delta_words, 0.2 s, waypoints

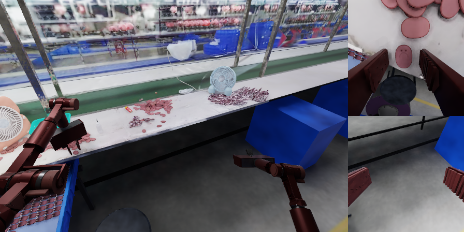R 389 707 642, -1 62 79, 100 0 1, 92. L -542 658 647, -6 100 5, 62 0 78, 39. Base. Camera 680, 0 56 83, 100 0 0

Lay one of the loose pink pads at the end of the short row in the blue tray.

R right 0 tipaway 0 L down 2 away 1 tipaway 0 close 1 B500500500
